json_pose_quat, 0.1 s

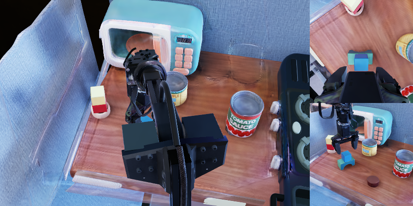R 326 123 89, 0 1 -100, 87 -49 0, 56. Camera -108 13 730, 58 12 -80, 21 -98 0
{"arm": {"position": [0.326, 0.123, 0.089], "rotation": [0.003, -0.862, -0.506, -0.004], "gripper": 0.056}}

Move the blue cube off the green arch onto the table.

{"arm": {"position": [0.325, 0.124, 0.088], "rotation": [0.002, -0.861, -0.508, -0.003]}}
